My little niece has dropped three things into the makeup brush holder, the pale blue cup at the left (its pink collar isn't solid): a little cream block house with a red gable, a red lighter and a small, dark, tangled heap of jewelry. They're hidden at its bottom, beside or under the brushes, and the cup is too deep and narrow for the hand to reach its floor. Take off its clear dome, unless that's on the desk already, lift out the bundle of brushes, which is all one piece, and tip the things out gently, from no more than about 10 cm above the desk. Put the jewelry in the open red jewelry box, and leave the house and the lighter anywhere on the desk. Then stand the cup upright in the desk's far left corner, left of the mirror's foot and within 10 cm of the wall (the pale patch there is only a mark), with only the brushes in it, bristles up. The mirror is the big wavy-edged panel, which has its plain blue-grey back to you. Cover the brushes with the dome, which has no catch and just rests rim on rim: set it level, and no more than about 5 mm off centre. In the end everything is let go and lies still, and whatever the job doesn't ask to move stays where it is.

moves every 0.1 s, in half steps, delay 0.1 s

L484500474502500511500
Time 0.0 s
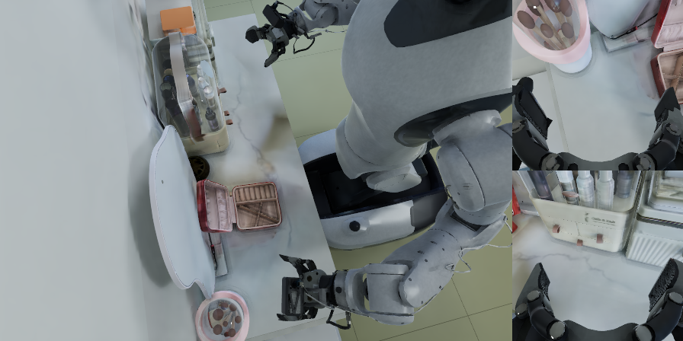C571 R500691414416527454453504588121e626647429 L515687244419558504505500600121e629671279

L467500449501500521500
L456500424502500525500
L450498414501500529500
L452498417502500527500
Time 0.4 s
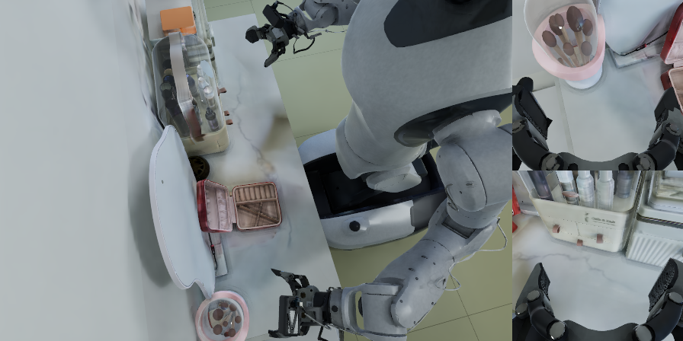C571 R500691414416527454453504588121e626647429 L506687232410542506507500600121e624673275

L457500428503500523500e471498450
L477498458501498515500e490494463
L495504486
hold
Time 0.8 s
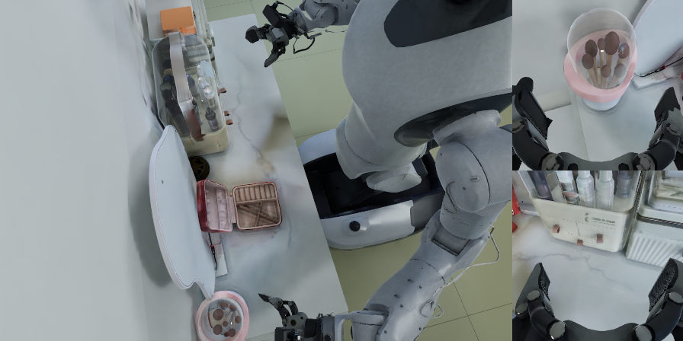C571 R500691414416527454453504588121e626647429 L501686223405532506506500600121e619673269

hold
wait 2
L470514503
L441524505
L428522508e455504471
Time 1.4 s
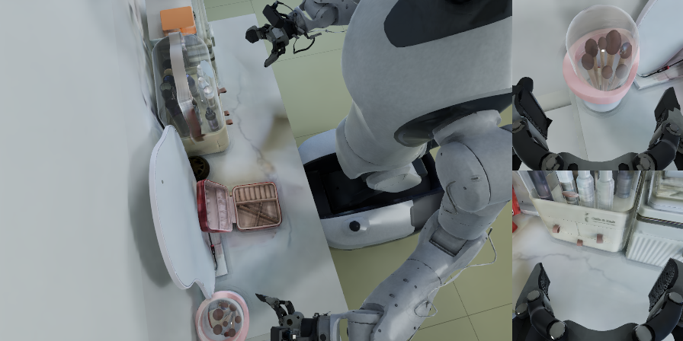C571 R500691414416527454453504588121e626647429 L496690223406533505506500600121e616674268

L431518506e458500470
L443518505
L450512505
L456510502
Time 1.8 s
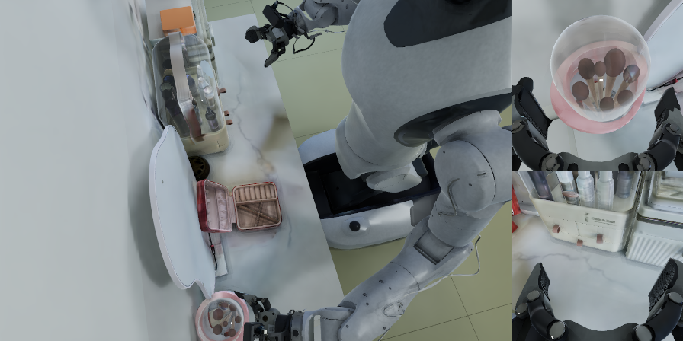C571 R500691414416527454453504588121e626647429 L484694224406533506506500600121e609675264

L458510503
L475504500500502500460
L490498500500502500460
L498496500500500500460
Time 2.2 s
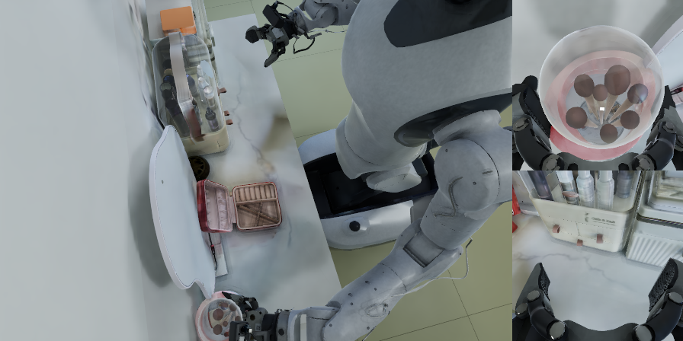C571 R500691414416527454453504588121e626647429 L479695224406533506506500600114e604675263

L498496501500500500460
L498496501500500500460
L498496501
L498496501
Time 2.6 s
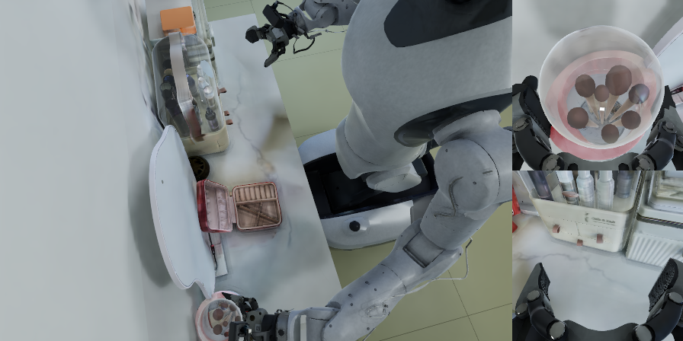C571 R500691414416527454453504588121e626647429 L479695224406533506506500600114e604675263

hold
hold
hold
hold
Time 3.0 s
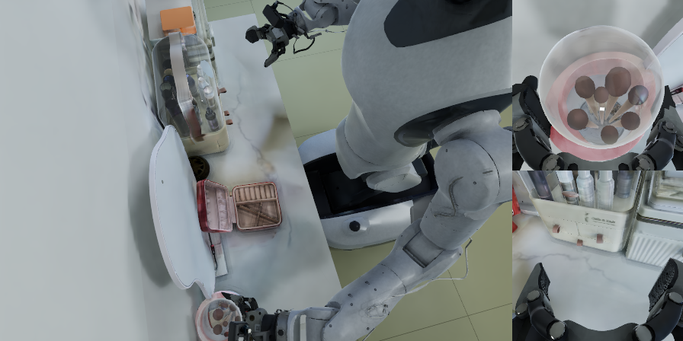C571 R500691414416527454453504588121e626647429 L479695224406533506506500600114e604675263

hold
L500470500
L500440500
L499408496
L499394496500500502460
L512392509497500503460
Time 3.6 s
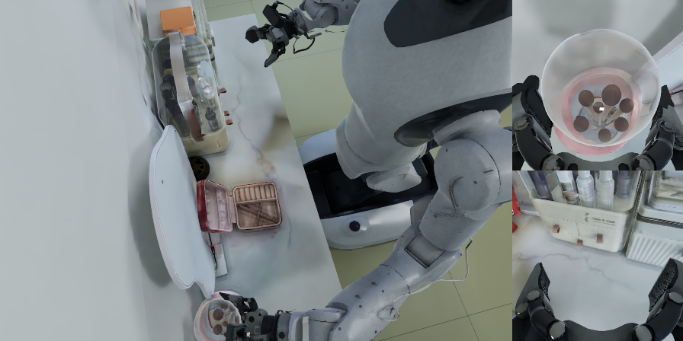C571 R500691414416527454453504588121e626647429 L479680225406534507507498600111e604674262

L526400522497498503460
L557446554
L580484578498496501490
L590524589
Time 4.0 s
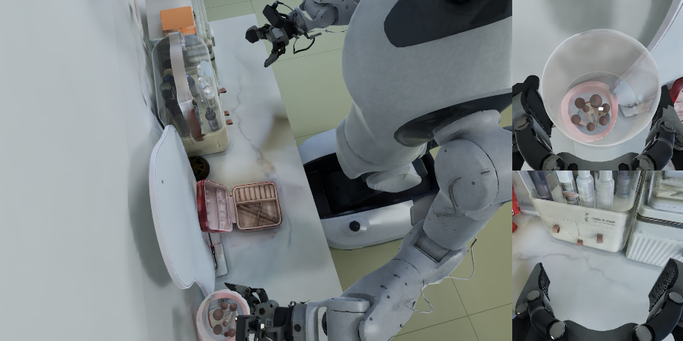C571 R500691414416527454453504588121e626647429 L486666232405531505505500600111e609674265

L588536588500496500490
L580566578
L571588574
L562608562
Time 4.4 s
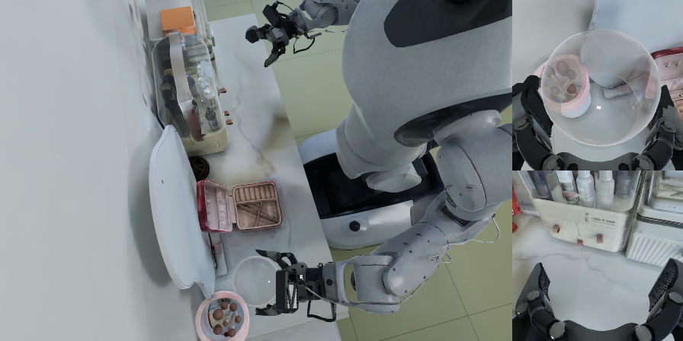C571 R500691414416527454453504588121e626647429 L502675249405530503503501600111e627673285

L553616555
L550626551
L548626550
L536622537
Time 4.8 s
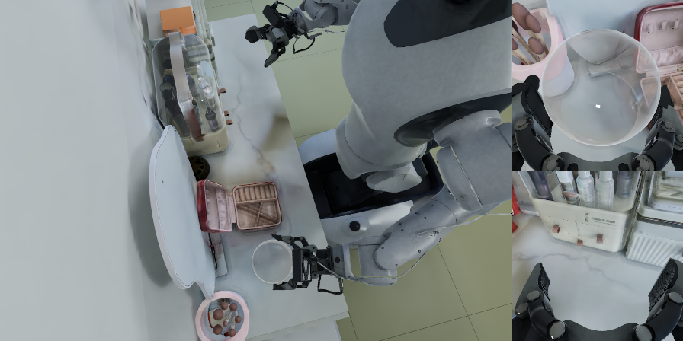C571 R500691414416527454453504588121e626647429 L511696259405530502503501600111e637666299

L527618525
L515610514
L508604508
L501560502
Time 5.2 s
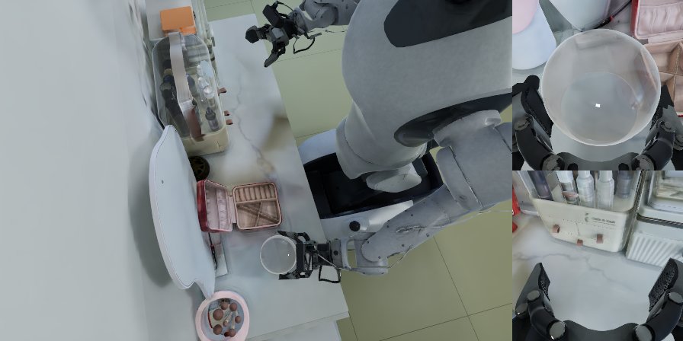C571 R500691414416527454453504588121e626647429 L516721264405531502503500600111e638666300

L502522500
hold
hold
hold
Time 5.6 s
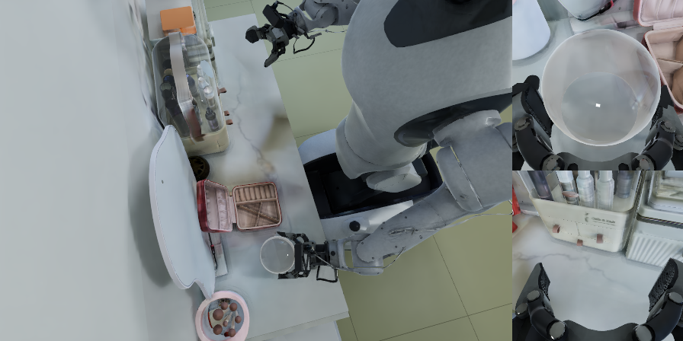C571 R500691414416527454453504588121e626647429 L516723264405531503503499600111e637667299

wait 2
L502514500503500503490
L502526499505500505490
L502528500
L500520502
L498510500
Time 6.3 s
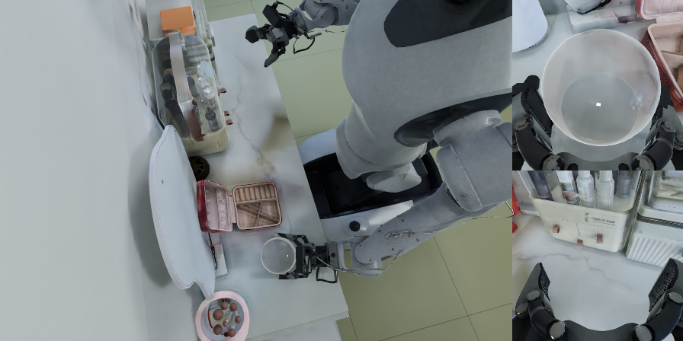C571 R500691414416527454453504588121e626647429 L516728264404529504503497600111e636668297

hold
hold
hold
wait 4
L504502501500500500514
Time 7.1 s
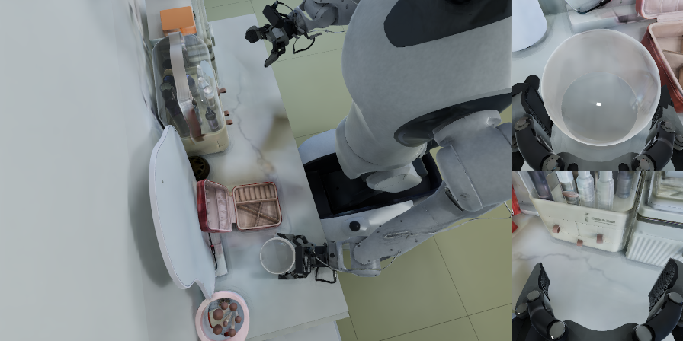C571 R500691414416527454453504588121e626647429 L516728264404529504503497600111e635668297

L506500501500500500511
L522494501500500498509
L535486500
L556478499
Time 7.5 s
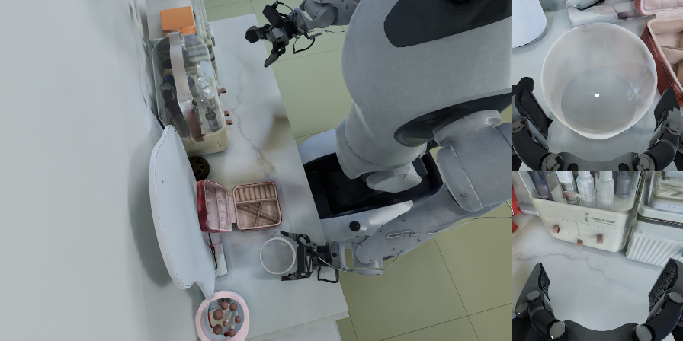C571 R500691414416527454453504588121e626647429 L519728264405530504503497600120e638666298

L568474499
L580464492
L586454485500498502500
L528440457499496506500
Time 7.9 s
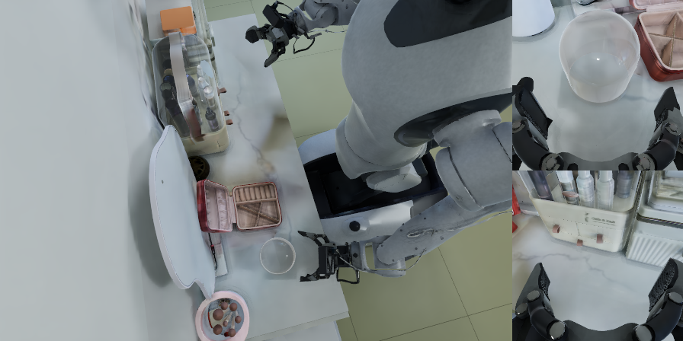C571 R500691414416527454453504588121e626647429 L535721263404529503502497600120e646660299

L470432435498496508500
L429420424495496513500
L423424425495494511500
L423424427497494512500
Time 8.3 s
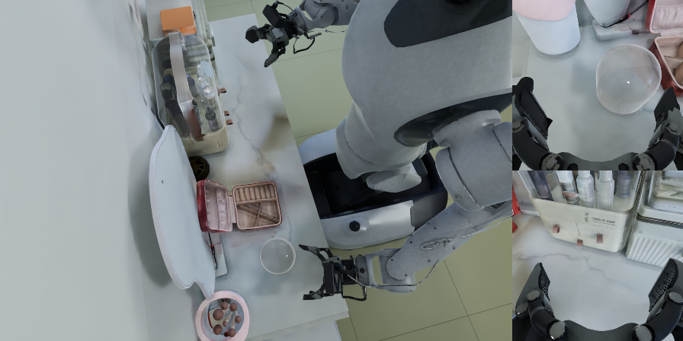C571 R500691414416527454453504588121e626647429 L526710249403526499498498600120e644662295

L423422427497496514500
L423422427495496513500
L423426427497494512500
L432432433498494510500
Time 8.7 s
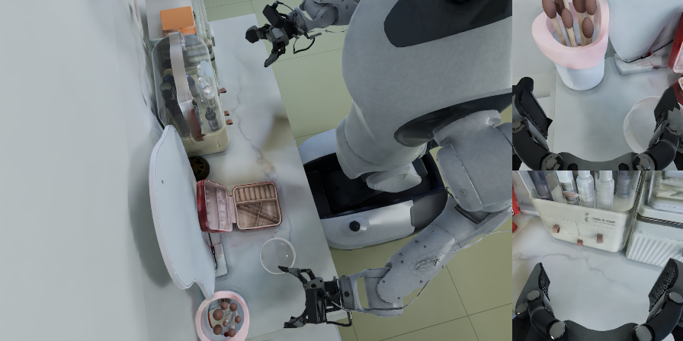C571 R500691414416527454453504588121e626647429 L512698236402520495495499600120e636668287

L438436438498496510500
L464460463498498508500
L487480487
L500494500
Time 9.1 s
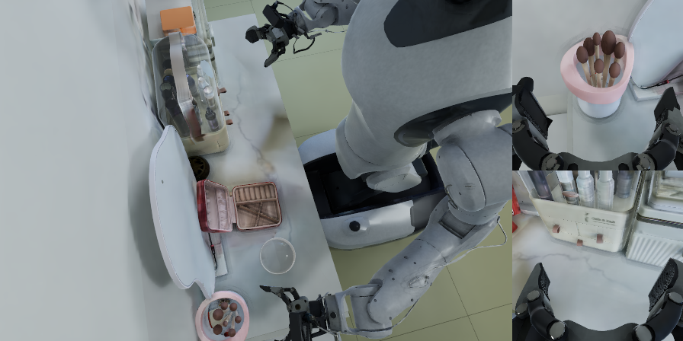C571 R500691414416527454453504588121e626647429 L503689226401515493493499600120e627673280

L500494500
L500494500
L500494500
L500494500
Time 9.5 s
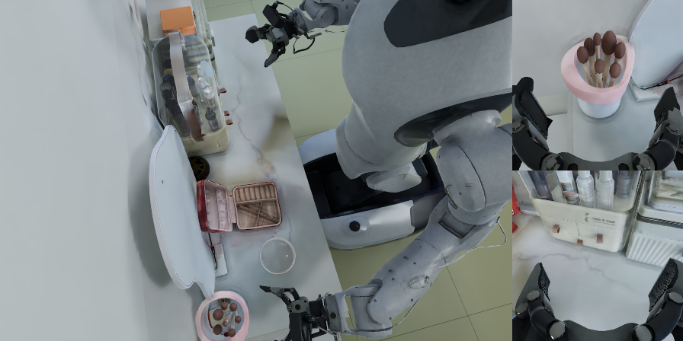C571 R500691414416527454453504588121e626647429 L503689226401515493492499600120e627673280

L500496502
hold
hold
hold
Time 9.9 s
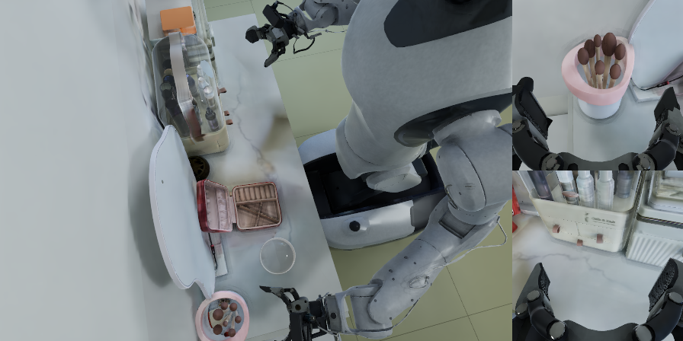C571 R500691414416527454453504588121e626647429 L503688226401515493492499600120e626673279

L466506498500500500486
L432512494500500500486
L417510493500502500490
L424508492
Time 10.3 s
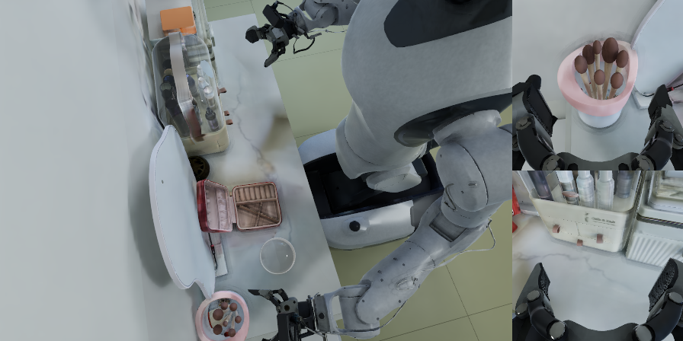C571 R500691414416527454453504588121e626647429 L492690225401515493493499600107e619675277

L428508491
L430510494
L458506496500500500460
L484500498500500502460
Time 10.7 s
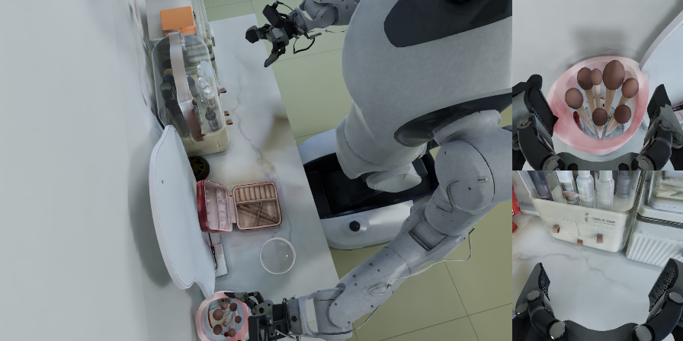C571 R500691414416527454453504588121e626647429 L480692224401514493493499600095e610677273

L499500498500498500460
L498502500500500500460
L498502500500500500460
L498502501500500500460
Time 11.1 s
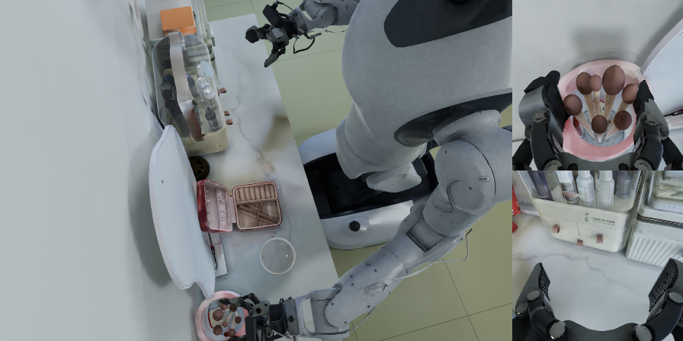C571 R500691414416527454453504588121e626647429 L480692224401514493492499600076e609677273

hold
hold
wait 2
L500466500
L498430500
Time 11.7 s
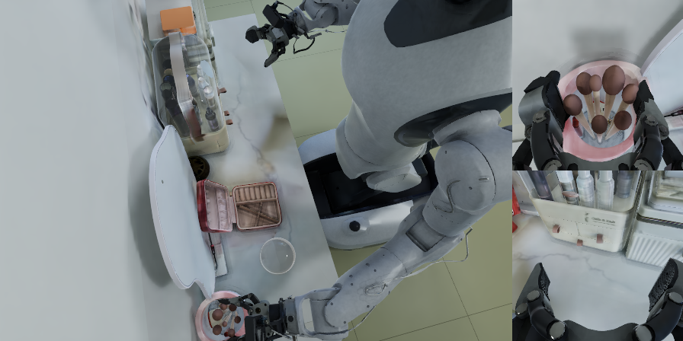C571 R500691414416527454453504588121e626647429 L480691224402516493493499600076e608677272

L495390495
L492378492
L496370493
L503370495495500503490
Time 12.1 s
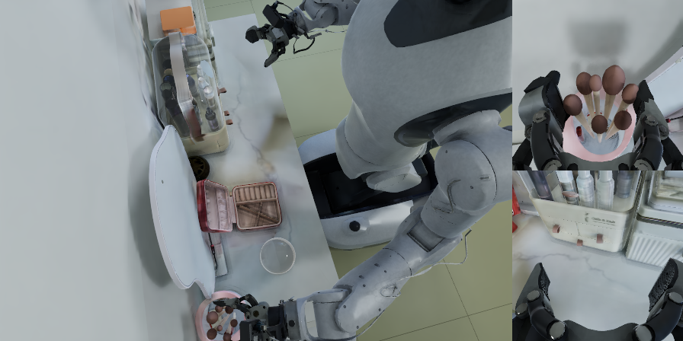C571 R500691414416527454453504588121e626647429 L479671224402516493493498600076e608677271

L544398504
L583424515
L610482522
L619512526
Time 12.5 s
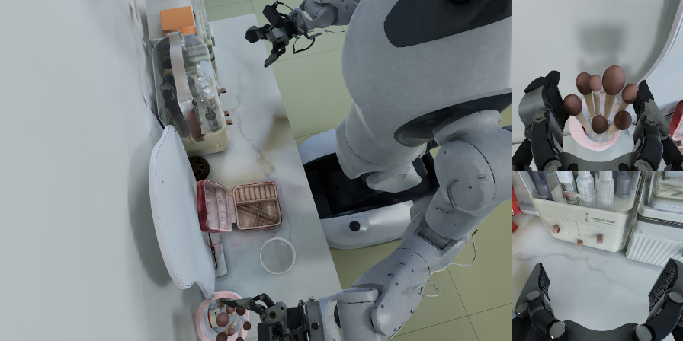C571 R500691414416527454453504588121e626647429 L492656228401514494494500600076e615675274

L616546523
L608562521
L600580519
L594586518
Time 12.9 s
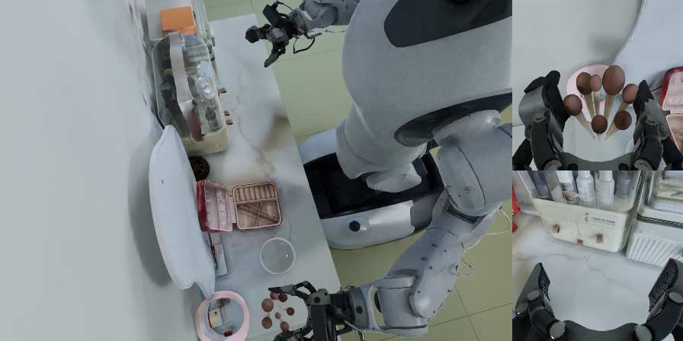C571 R500691414416527454453504588121e626647429 L511665233401514494494501600076e631671287

L593590516
L593590516e563448548
L585584514e564444525
L576580518
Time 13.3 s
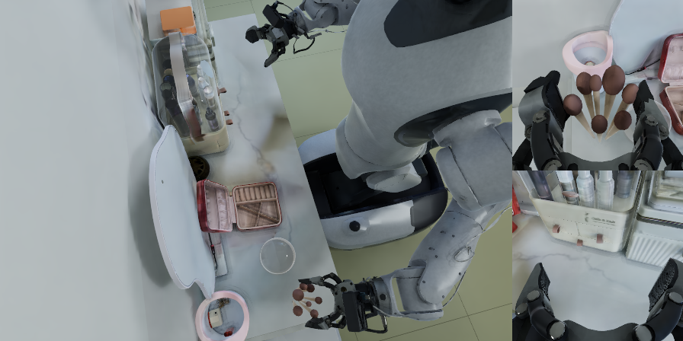C571 R500691414416527454453504588121e626647429 L531684237401514493493501600076e642663301

L543544510
L516514502e515486499
L502496500e510492494
hold
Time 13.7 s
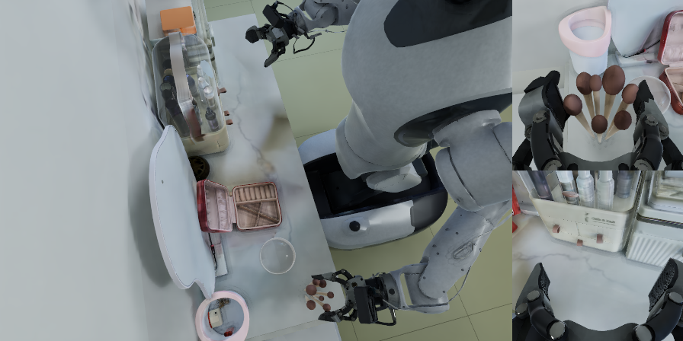C571 R500691414416527454453504588121e626647429 L536690238401515493492500600076e646659302

L500496500
L500496500
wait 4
L502514499
L502528499
L500532500e515490473
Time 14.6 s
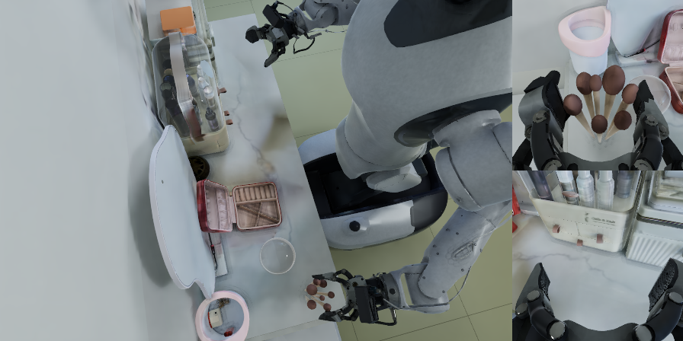C571 R500691414416527454453504588121e626647429 L537691238401515493493501600076e647658301

L498522500e520486468
L501516506
L500510502
hold
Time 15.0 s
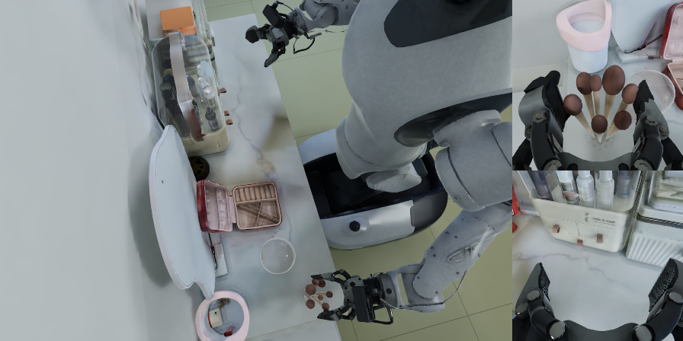C571 R500691414416527454453504588121e626647429 L536695238401514493493500600076e649657298

hold
hold
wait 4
L500494500502500500531
L500488500502500500531
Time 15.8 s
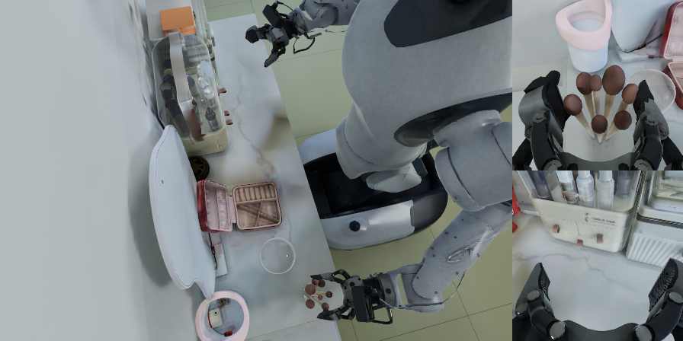C571 R500691414416527454453504588121e626647429 L536695238401515493493500600078e649657297

L502470500500500500526
L504458501499500498508e527472488
L502434500e533464483
L497418505499504496500
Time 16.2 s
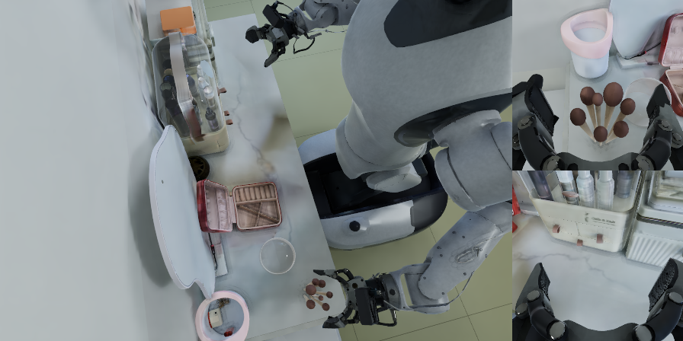C571 R500691414416527454453504588121e626647429 L536688237401514492492499600105e651654295

L459434501496514481460
L422458498493524468460
L395472500492532465460
L387488500492534463461
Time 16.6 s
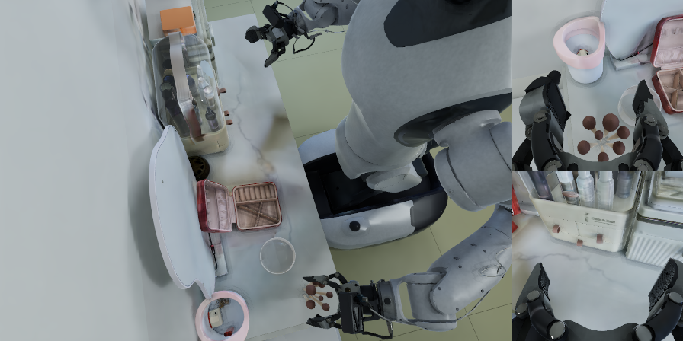C571 R500691414416527454453504588121e626647429 L526678238405531503503500600069e651652279

L387512500492532463473
L387528498493530468487
L394546498495526470500
L399558495494522474500
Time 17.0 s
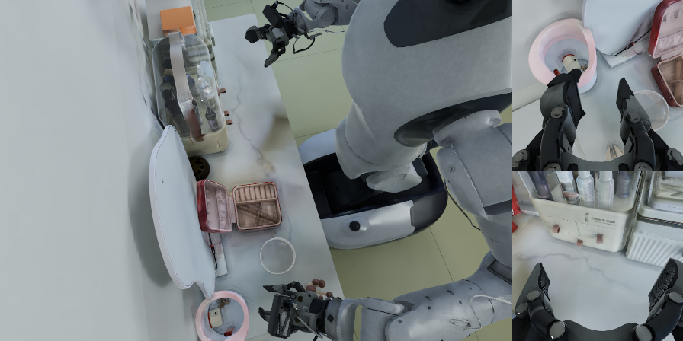C571 R500691414416527454453504588121e626647429 L502684237420556522527500596037e629651243

L411558496495518476500
L418552497497516479500
L451526499498508489500e431510488
L482504500
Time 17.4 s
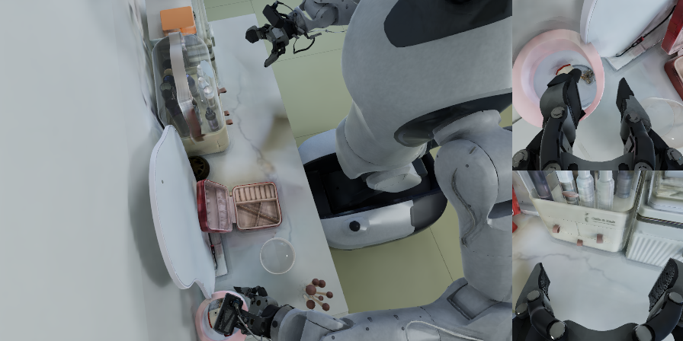C571 R500691414416527454453504588121e626647429 L489693236431566528536498593037e610649231

hold
hold
hold
L488528506
L477554509
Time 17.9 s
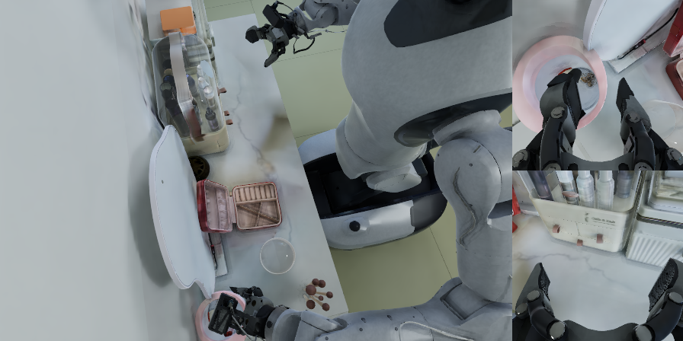C571 R500691414416527454453504588121e626647429 L487694236431567528536499593037e607650231

L478566513
L481562510
L490554506
L497546505
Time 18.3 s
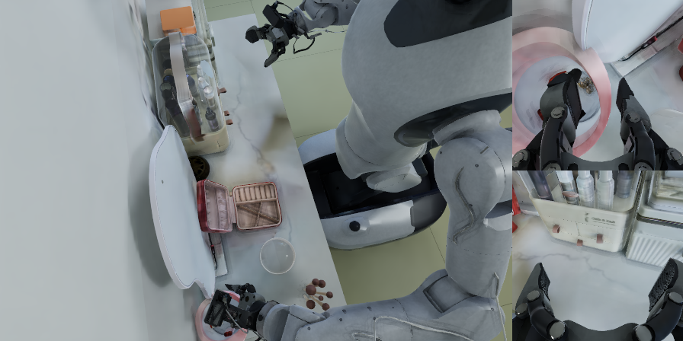C571 R500691414416527454453504588121e626647429 L483706238431567528536499593037e603655234

L499526504500500500464
L500510502500502500464
L498500501500500500476
L500500500500500500487
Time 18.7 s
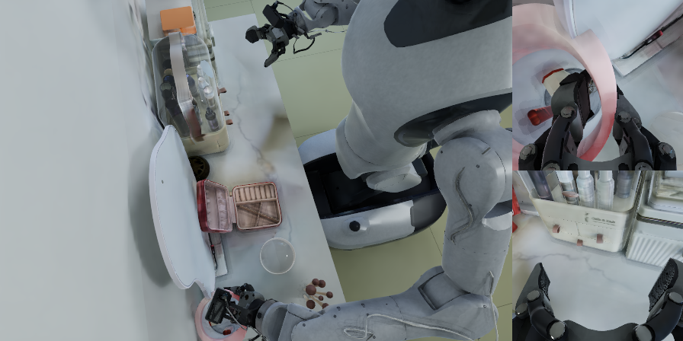C571 R500691414416527454453504588121e626647429 L483711238431567528537499593014e602656236

L500500502500500500487
L500500502500500500487
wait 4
L518464504500504500490
L533428508500506500490
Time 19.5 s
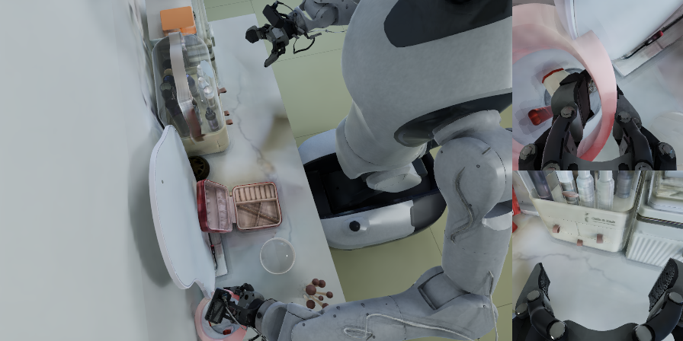C571 R500691414416527454453504588121e626647429 L485710240433568529537497593014e605654234

L548394505499508504490
L562386506499512504490
L570388516500512500490
L568390526500510498490
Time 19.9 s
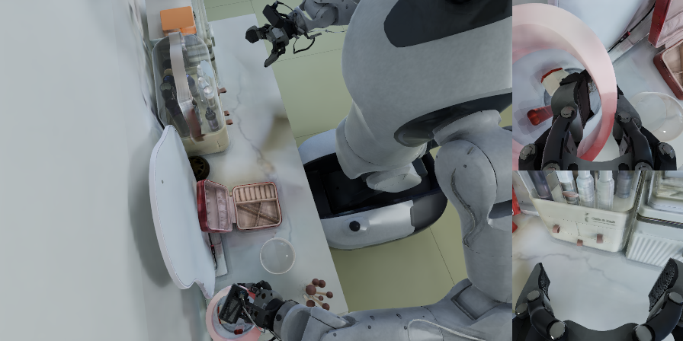C571 R500691414416527454453504588121e626647429 L497689242434567535544496590014e614646230

L553412564509506496490e541474499
L538432593518502492490e521496507
L519464620526498487490
L503484626527494488490
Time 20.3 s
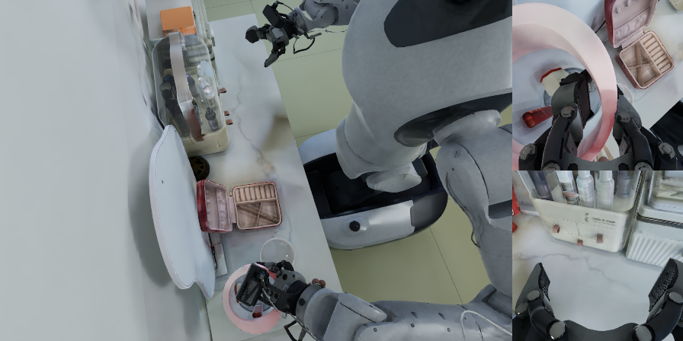C571 R500691414416527454453504588121e626647429 L505675259439567543542482589014e620641229

L499496635530496486490
L495496636530496486490
L493496634530494486490
L493496636532494487490
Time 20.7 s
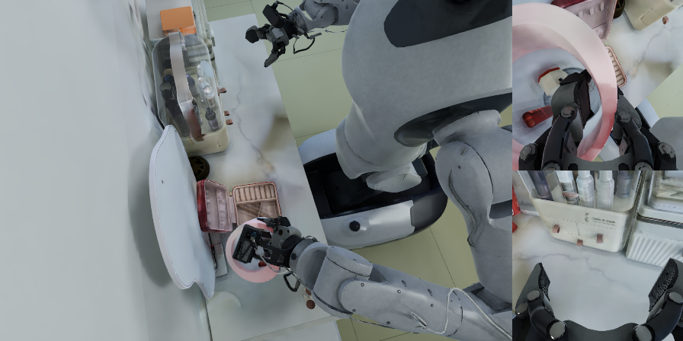C571 R500691414416527454453504588121e626647429 L505676283444564552534461585014e615645230

L494500638532494485490e451572542
L494504638533494483489e450578556
L497510637533494481490
L497514635532492479490
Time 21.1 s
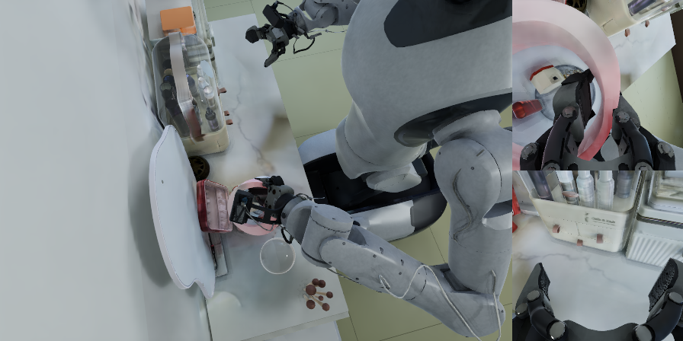C571 R500691414416527454453504588121e626647429 L505678313449558564520436574011e605660241

L498522633532490477490
L500526631533492475490
L501534630534492471490
L499536627532492470490e485550607
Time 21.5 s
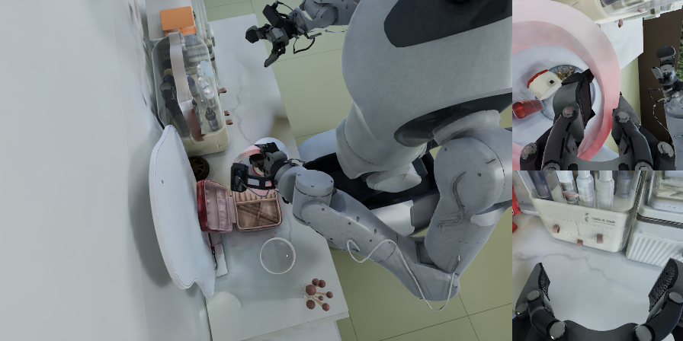C571 R500691414416527454453504588121e626647429 L504684339455552572500419559011e599672257

L501538628532490468490e496544614
L505542628534490467490
L505540618532492470490
L506536606527492471490
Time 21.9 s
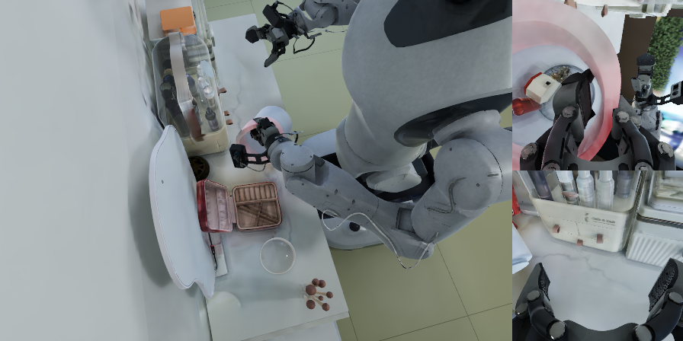C571 R500691414416527454453504588121e626647429 L503691361459546579480411542011e598678275

L504518563516496483490
L503502523507500496490
L498498500
L498496500
